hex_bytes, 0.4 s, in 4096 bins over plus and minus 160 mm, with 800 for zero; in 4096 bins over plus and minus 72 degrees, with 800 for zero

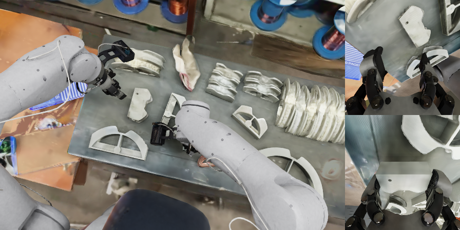R 62 1035 175, 3 100 0, 13 0 99, 94. L -179 960 322, 25 97 2, 66 -16 -73, 67. Camera 1213, 0 97 24, 100 0 0

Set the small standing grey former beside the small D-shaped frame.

6A999B7C58008088508E08008008008008008006F9
